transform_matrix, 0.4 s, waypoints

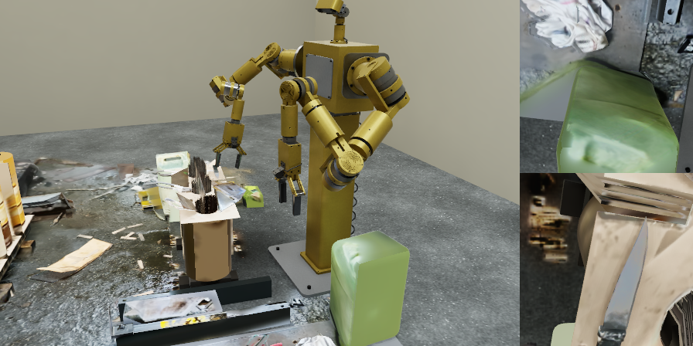R 340 -315 431, 20 -1 -98, 98 6 20, 90. L 359 476 558, -2 1 -100, 1 -100 -1, 91. Camera 896 1678 1161, -32 -88 -34, -94 34 0
right matrix: -0.058 0.977 0.203 0.340 0.998 0.062 -0.014 -0.315 -0.027 0.202 -0.979 0.431; gripper: 0.090
left matrix: 1.000 0.009 -0.020 0.359 0.010 -1.000 0.012 0.476 -0.020 -0.012 -1.000 0.558; gripper: 0.091

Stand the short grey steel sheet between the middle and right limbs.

right matrix: -0.222 0.914 0.338 0.346 0.975 0.210 0.073 -0.163 -0.005 0.346 -0.938 0.402; gripper: 0.091
left matrix: 1.000 0.011 -0.020 0.359 0.011 -1.000 0.011 0.474 -0.020 -0.011 -1.000 0.557
